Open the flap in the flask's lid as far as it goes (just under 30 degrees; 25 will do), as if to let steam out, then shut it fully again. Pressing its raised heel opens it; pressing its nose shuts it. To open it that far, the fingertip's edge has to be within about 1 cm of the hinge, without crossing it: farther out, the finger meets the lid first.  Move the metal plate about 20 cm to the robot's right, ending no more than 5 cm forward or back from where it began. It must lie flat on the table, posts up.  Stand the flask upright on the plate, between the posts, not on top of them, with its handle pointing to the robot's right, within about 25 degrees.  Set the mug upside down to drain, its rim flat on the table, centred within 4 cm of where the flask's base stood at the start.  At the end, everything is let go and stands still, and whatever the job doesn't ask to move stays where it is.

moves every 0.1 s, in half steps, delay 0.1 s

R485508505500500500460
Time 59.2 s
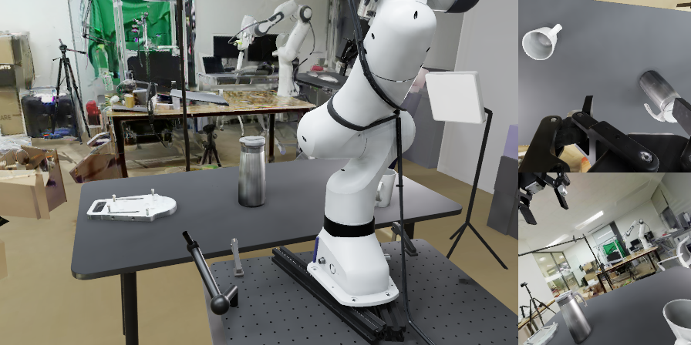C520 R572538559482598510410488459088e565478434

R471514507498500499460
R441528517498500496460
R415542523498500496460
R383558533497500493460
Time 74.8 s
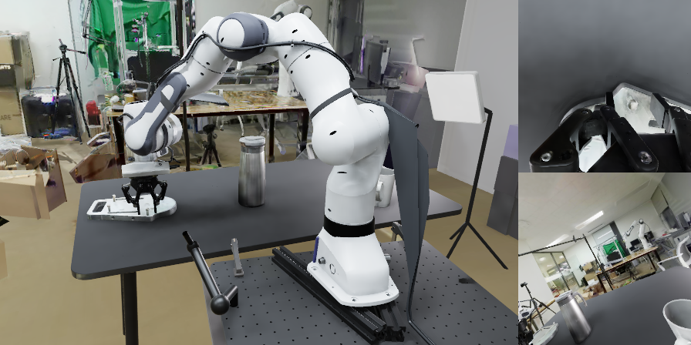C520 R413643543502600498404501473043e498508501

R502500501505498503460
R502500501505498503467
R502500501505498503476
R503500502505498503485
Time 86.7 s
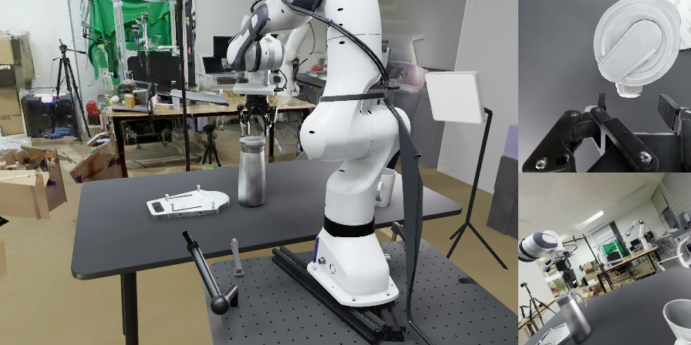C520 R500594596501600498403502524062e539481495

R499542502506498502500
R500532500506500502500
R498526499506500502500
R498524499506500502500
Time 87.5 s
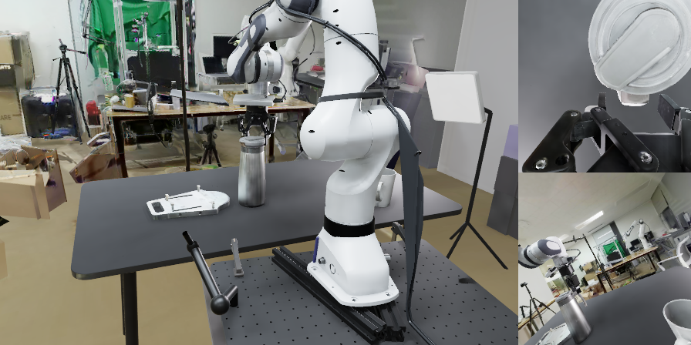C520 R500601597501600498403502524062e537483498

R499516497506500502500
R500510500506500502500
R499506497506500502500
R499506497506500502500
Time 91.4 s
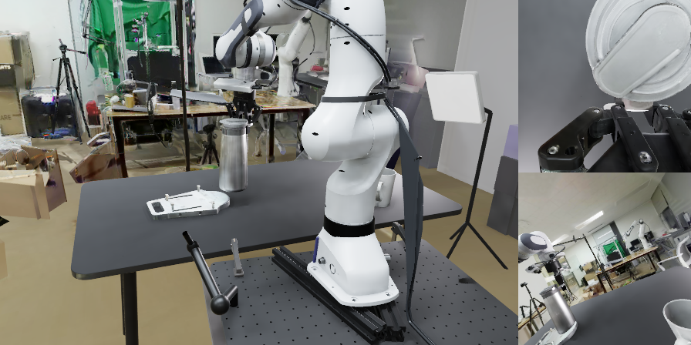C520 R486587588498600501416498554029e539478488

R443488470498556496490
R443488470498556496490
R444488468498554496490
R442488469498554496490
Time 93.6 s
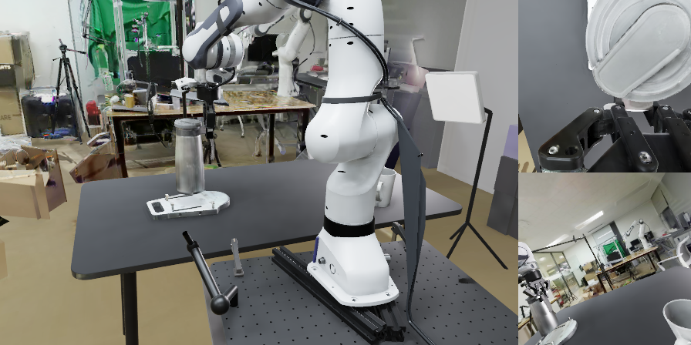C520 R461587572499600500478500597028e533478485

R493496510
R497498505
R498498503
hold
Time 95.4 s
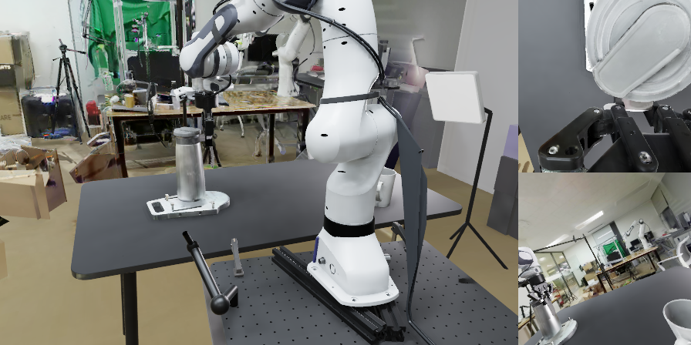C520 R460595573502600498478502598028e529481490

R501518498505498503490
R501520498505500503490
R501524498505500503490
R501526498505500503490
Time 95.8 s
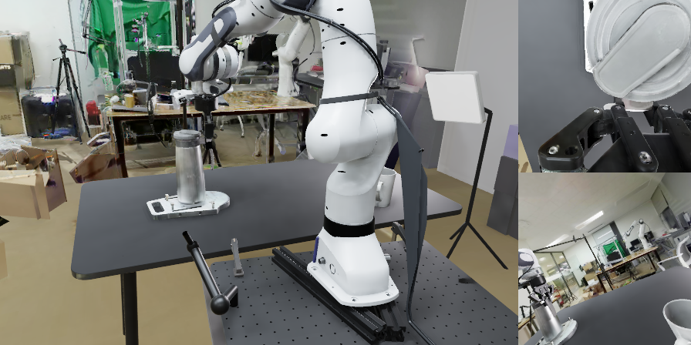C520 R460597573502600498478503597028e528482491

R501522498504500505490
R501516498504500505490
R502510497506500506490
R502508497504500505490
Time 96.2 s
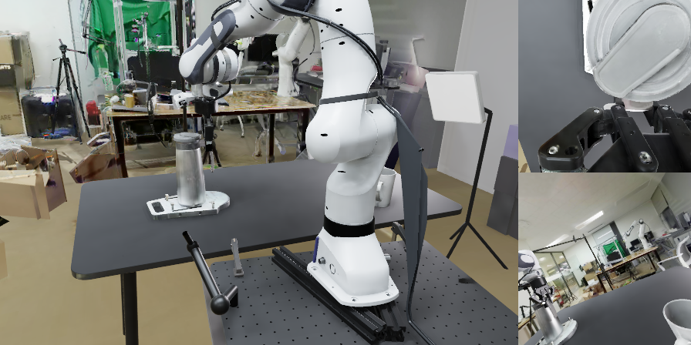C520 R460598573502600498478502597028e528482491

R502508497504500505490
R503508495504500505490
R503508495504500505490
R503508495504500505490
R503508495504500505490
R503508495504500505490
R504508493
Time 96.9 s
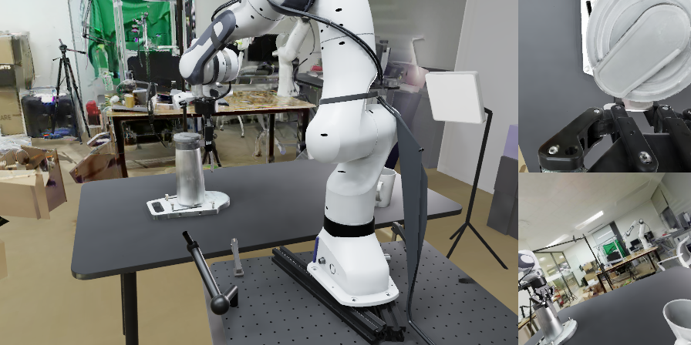C520 R459599574501600499478501598028e528482491

R505506492
R505504492
R503504492
R502504494
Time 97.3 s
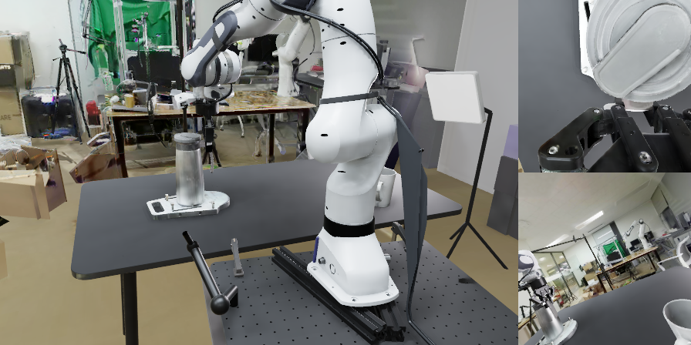C520 R460599574500600501478499598028e529481490

R502504494
R501504496
R501504496
R501504496
R501504496
R501504496
R501504496
R501504496
R501504496
R501504496498500499534
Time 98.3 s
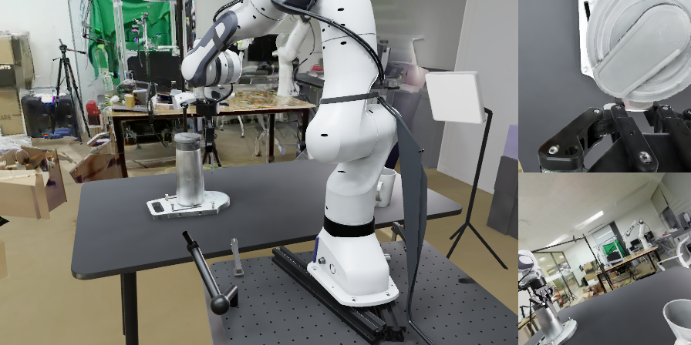C520 R460599574500600501478499598028e529481490

R501504496498500499534
R501504496498498499534
R498498499498498499525
R495494504500498500517
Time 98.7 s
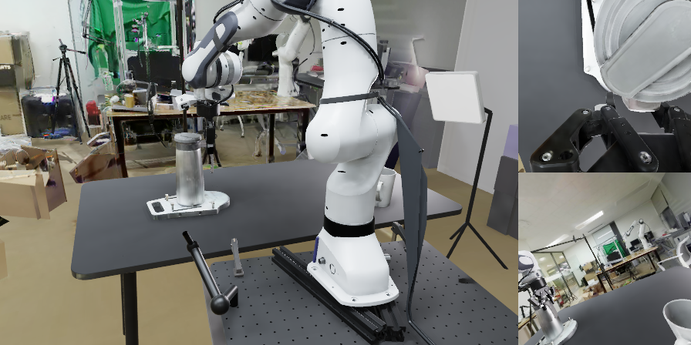C520 R461601572501600500478500598054e529481490

R494492506500498500508
R494492506
R494492506
R494492506
R494492506
R494492506
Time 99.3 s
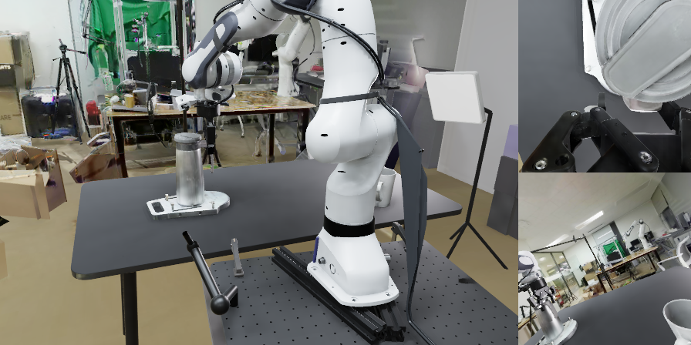C520 R461601572501600500478500598063e529481490

R494492506
R494492506
R502478504
R511466505
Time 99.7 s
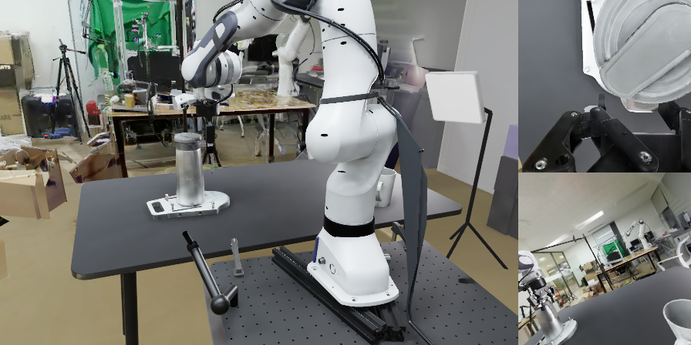C520 R460599573500600500477500597063e529481490

R532438506498502499500
R551414510498504496500
R599422520494514484526
R638440526491522473526
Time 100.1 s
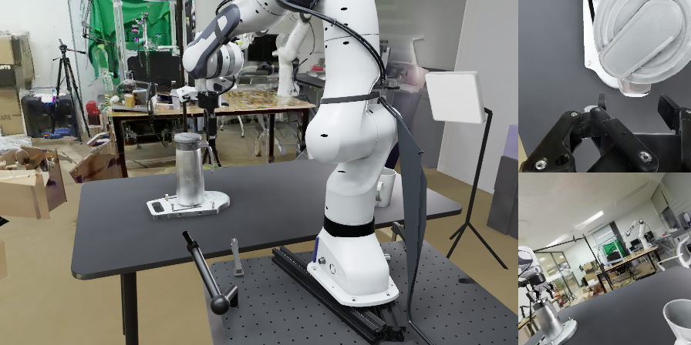C520 R465590574502600498479502598065e532480488

R672472536489530462523
R688500545487536454514
R692516547488538449505
R688522552487540446500
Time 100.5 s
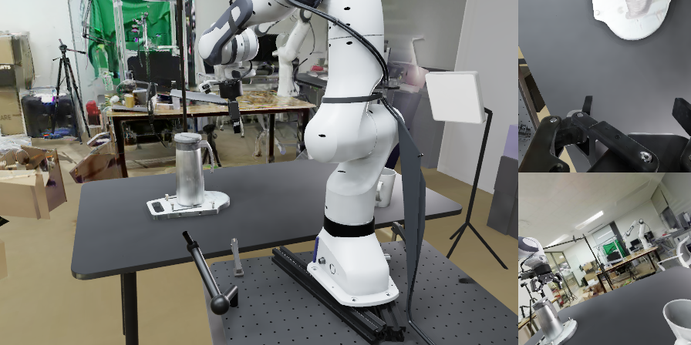C520 R491586577520597489495513599088e535479488

R686526555487540444500
R684526558487540444500
R685524561487540444500
R685524561488540442500
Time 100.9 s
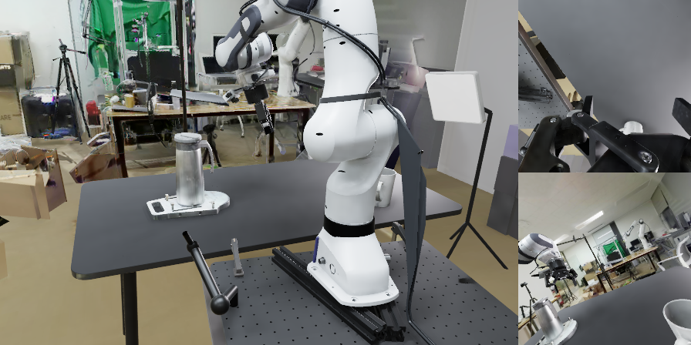C520 R519589582540588474517520596088e534483497

R686522562488540442500
R685522564488538442500
R685522564486538441500
R685522564486538441500
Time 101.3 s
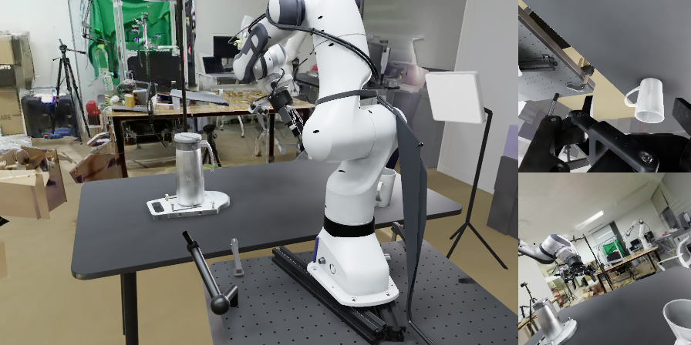C520 R547591587553573458541521589088e532492510

R684534563486536441500
R682546562486536441500
R673574554486534441500
R665596548485532442500
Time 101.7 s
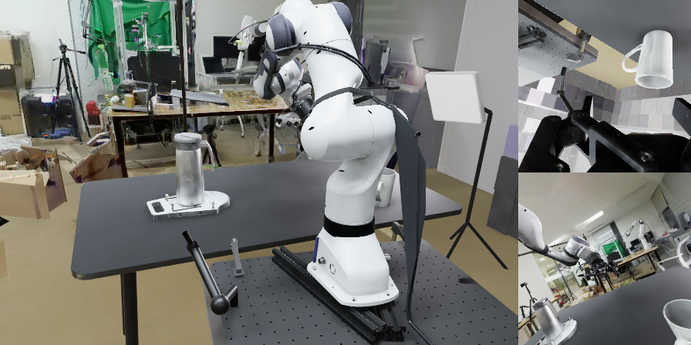C520 R574596592559555441562516577088e533508525

R642620538487526446500
R623636531489522452500
R594634524490516460500
R571624520493512467500
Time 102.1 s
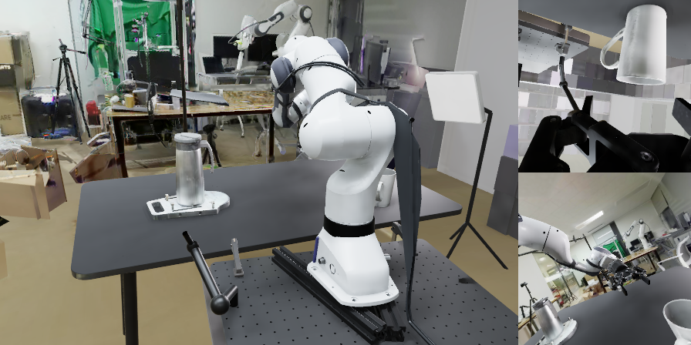C520 R594613593559537429575508566088e536531538

R547598519498508475500
R531574518500506481500
R517544518503504488500
R510524518505502492500
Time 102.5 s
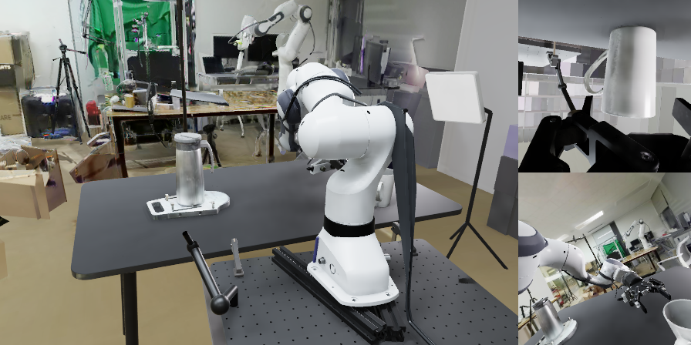C520 R599626593560529425577504563088e540549542

R506512516507502493500
R507506512506502494500
R507506507506502494500
R508510505503502495500
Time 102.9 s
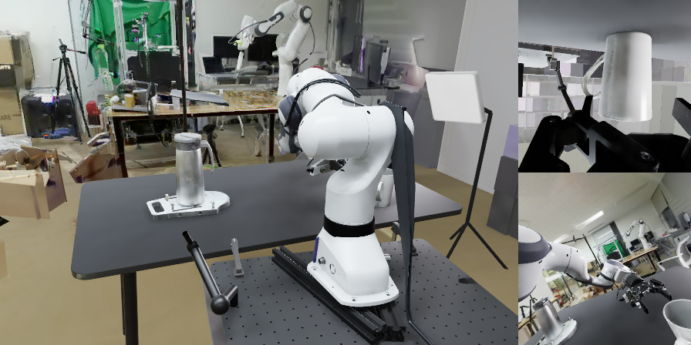C520 R599626594560530426577503563088e542552543

R509512504503502495500
R509512504503502495500
R509514504503500495500
R511512502503500495500
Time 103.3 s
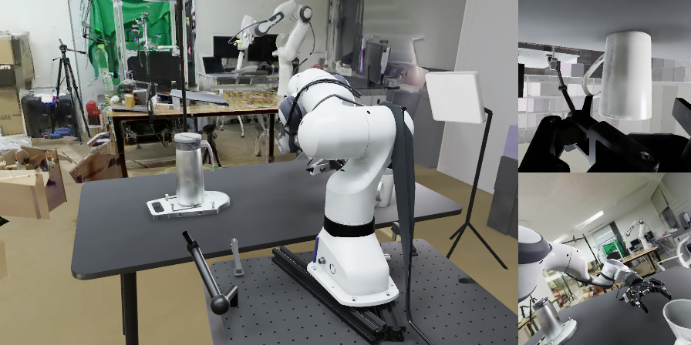C520 R599625594559530425578503563088e542552543

R511512502503500495500
R511512502503500495500
R511512502503500495500
R520516492503500495500
R530522479503500495500
R545526465
R552530453
R554526447
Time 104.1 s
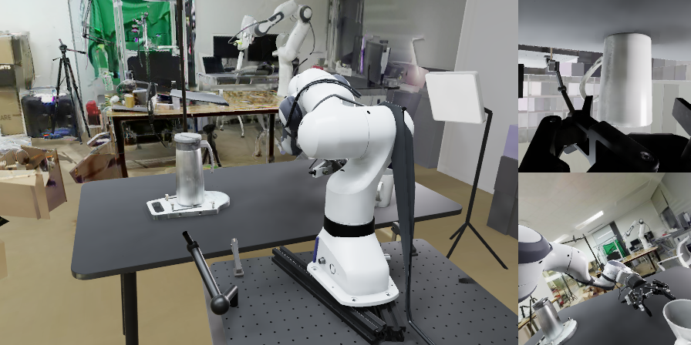C520 R603629591559529425578502562088e542551543

R549520444
R534510455
R527506458
R522504462506496499500
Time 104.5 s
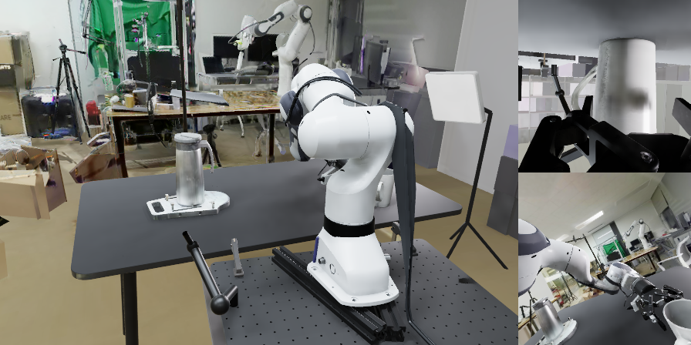C520 R609632585558529424579502561088e542547542

R523504465504496498500
R521504468504494498500
R517500478504494498500
R515500481504494498500
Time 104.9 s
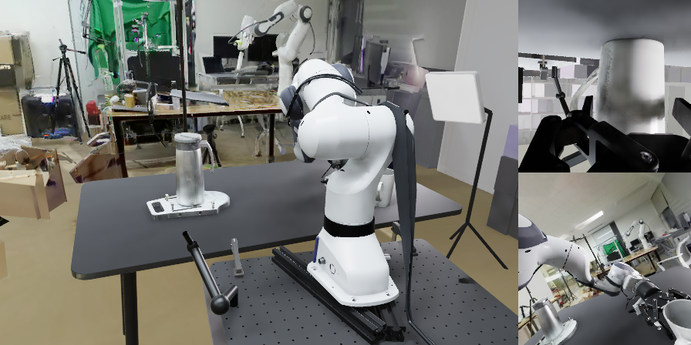C520 R612633581557529423580502560088e542544542

R515498484502494497500
R516500482503492495500
R519502482503492495500
R519502482505492496500
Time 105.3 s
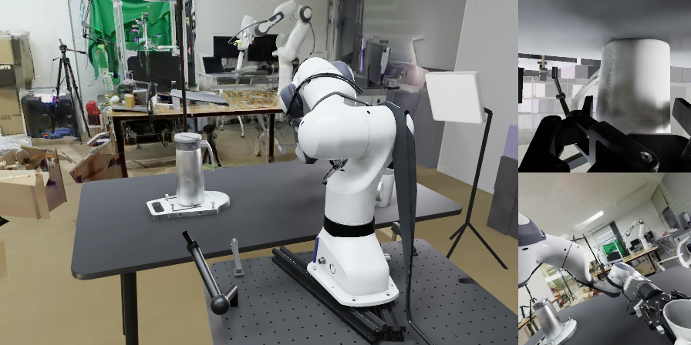C520 R613634579557529423580502560088e542543542

R516498487504492498500
R513494492504492498500
R510492495502492497500
R508492498502492497500
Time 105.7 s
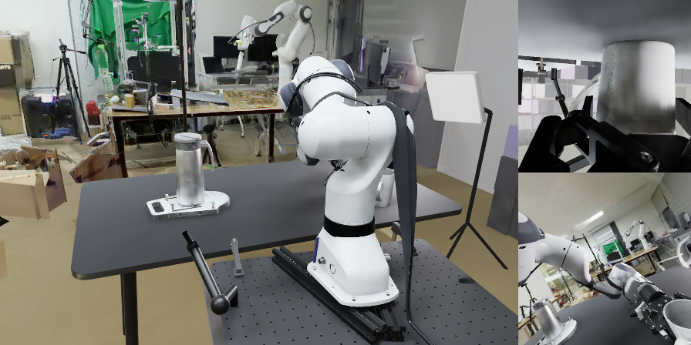C520 R614634578557530423580502560088e542542542

R508494498502492497500
R508494498502492497500
R510494499502492497500
R511494498502492497500
R511494498502492497500
R511494498502492497500
R510494499502492497500
R510494499502492497500
R507496497502494497500
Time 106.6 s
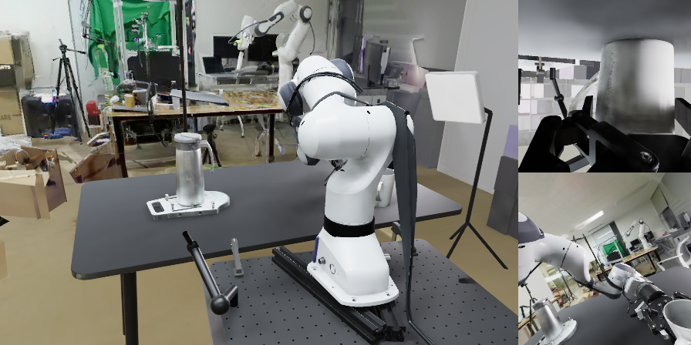C520 R614634578558530424579502561088e542541542

R505496496502496497500
R508498495502496497500
R508498495
R508498495
R512498493
R517498492
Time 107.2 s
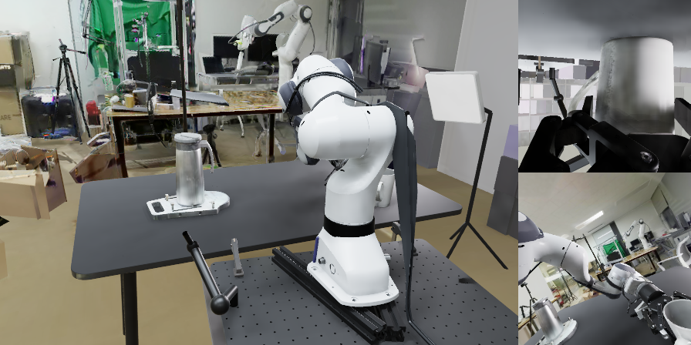C520 R614634578558530424579501561088e541541542

R517498489
R513498492
R509498494
R505498496
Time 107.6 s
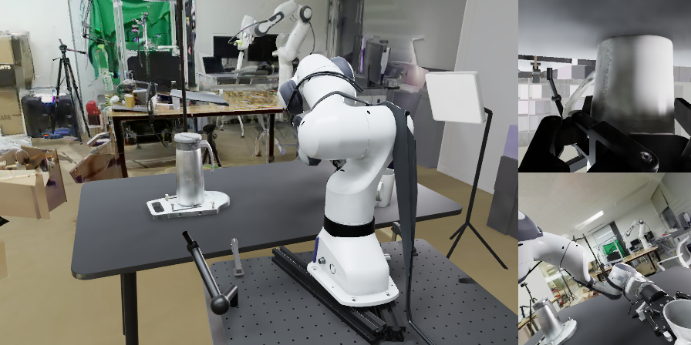C520 R616634577559529425579501562088e541540541

R504498498
hold
hold
hold
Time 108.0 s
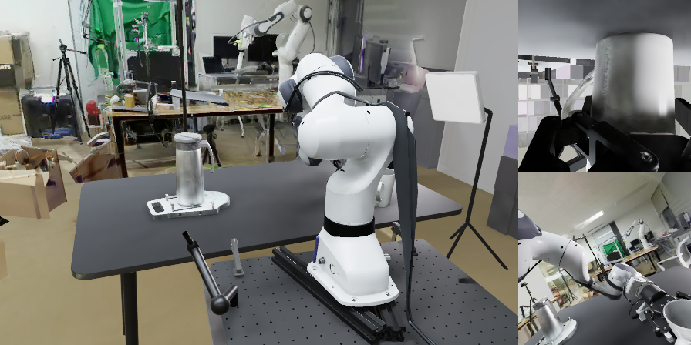C520 R616634577560529425578500562088e541539541

hold
hold
hold
hold
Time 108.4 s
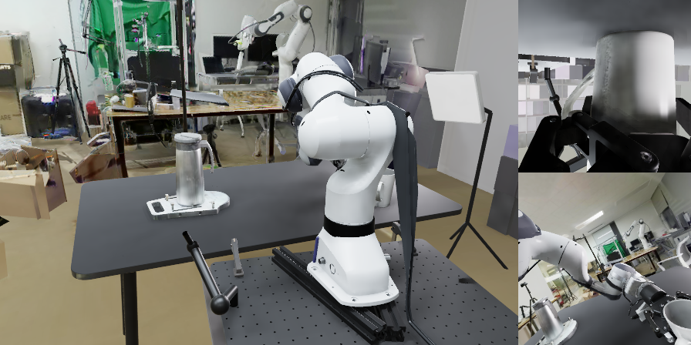C520 R616634577560529425578500563088e541539541

R499502502500500500460
R499502502500500500460
R499502502500500500460
R502500501500500500460
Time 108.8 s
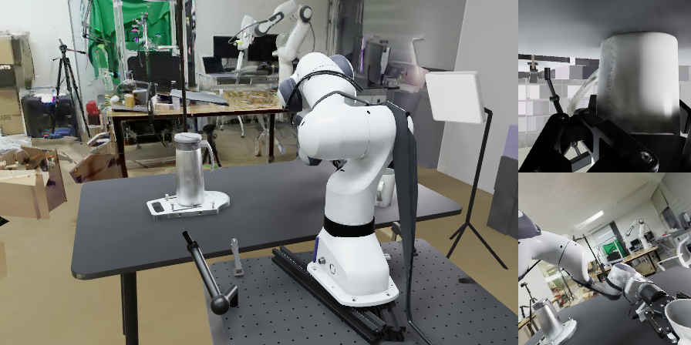C520 R616634577560529426578500563079e541539541

R502500501500500500460
R502500501500500500460
R502500501
R502500501
R502500501
R502500501
R502484501
R500468500
R490438501501498510490
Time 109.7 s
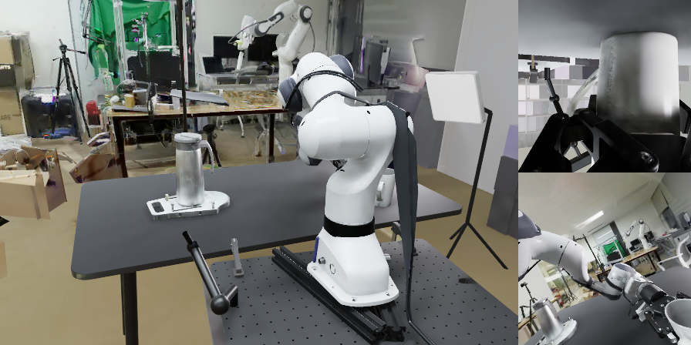C520 R616634577560530426578500563079e541537541

R477410499501498517490
R447400497503494540490
R422402492502490559490
R402422486504488574490
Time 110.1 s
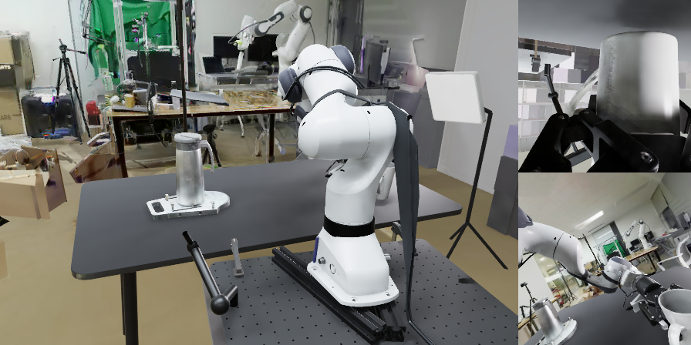C520 R612624579558538428575508565079e541527537

R387442479503488583490
R383458474503488586490
R385468475503488586490
R386474478505488587490
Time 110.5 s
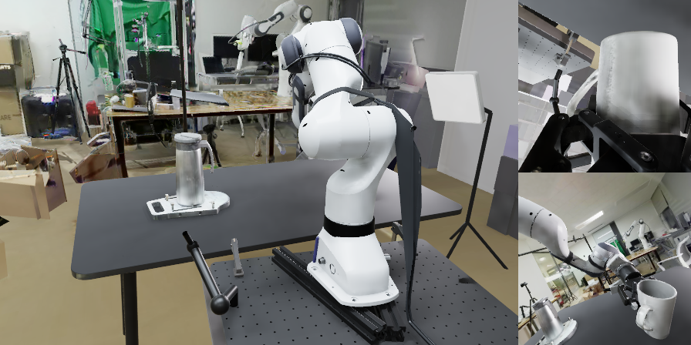C520 R596618579545559433561534571079e542509529

R386476480505490587490
R381478484505490587490
R376480485505490587490
R369484488505488587490
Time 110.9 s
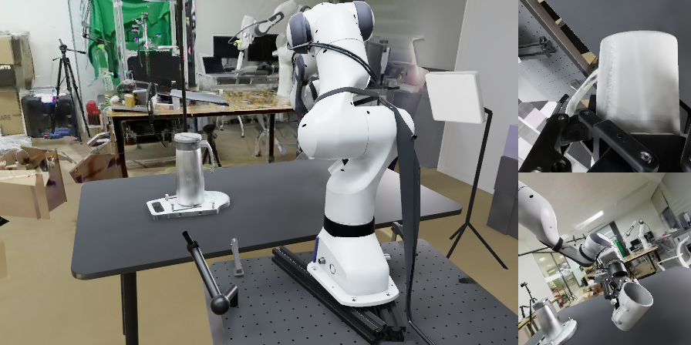C520 R578616577521574437538553575079e546500522

R363486489505488587490
R360488492505488587490
R360488494505488587490
R361488497505490587490
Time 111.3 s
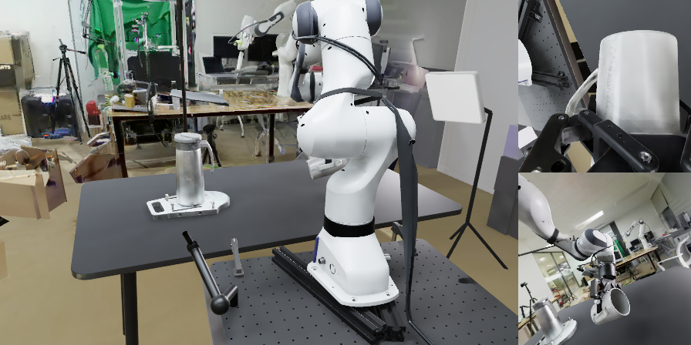C520 R557616576494579439508562578079e549496519

R362488498505490587490
R365488498505490587490
R365488498505490587490
R370492498502490588490
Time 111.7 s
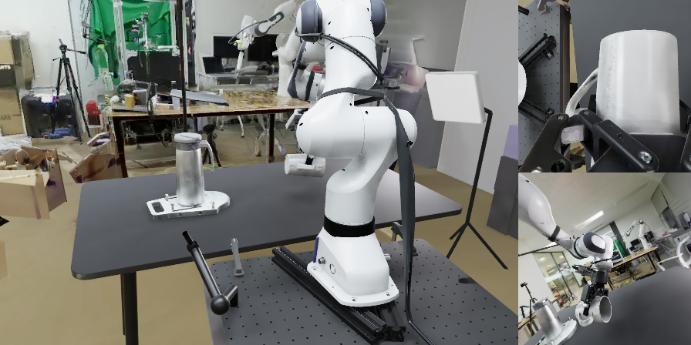C520 R536617575468573440479556580079e551496520

R371498499501488589490
R375504504501488589490
R377506508500488591490
R380508515500490591490
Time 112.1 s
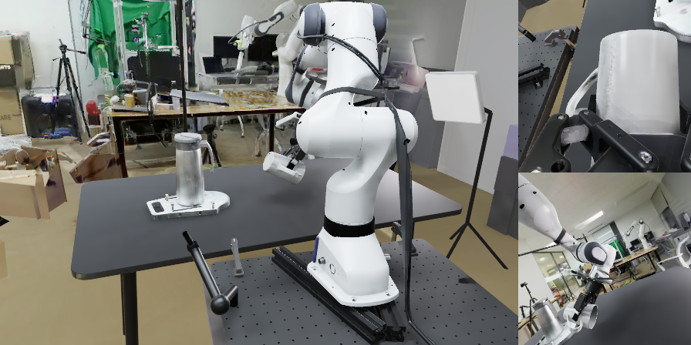C520 R517619572447558438453540578079e554501524

R383510521500490591490
R391510527500490588490
R399510530499492585490
R421506532498494573490
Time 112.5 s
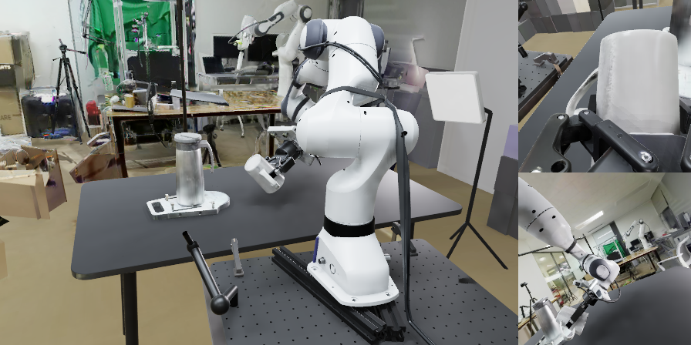C520 R499623570434536434435517574079e555513532

R441502535497496563490
R468492534498500544490
R487484534496504531490
R500476533496504521490
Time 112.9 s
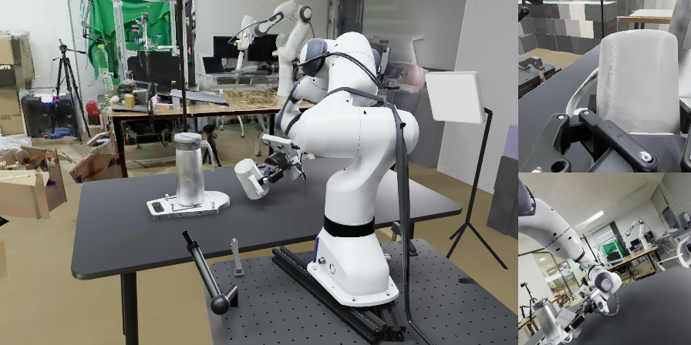C520 R491627570431523432430503572079e556523537

R504472531493506517490
R504472527495506516490
R502476523493506514490
R501478520493506514490
